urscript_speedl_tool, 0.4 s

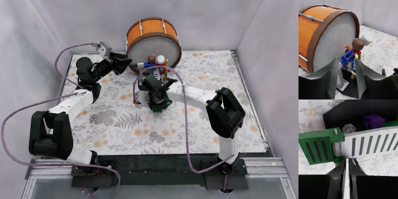R 47 784 457, -15 93 35, -5 -36 93, 3. L -112 553 547, 76 -13 64, 64 -1 -77, 29. Camera 853, -2 86 51, 100 2 0

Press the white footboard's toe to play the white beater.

speedl(in_tool([-0.003, -0.007, 0.014, 0.00, -0.02, 0.01]), a=5) # right
rq_move(244) # right
speedl(in_tool([0.000, 0.000, 0.000, 0.00, 0.00, 0.00]), a=5) # left
rq_move(169) # left
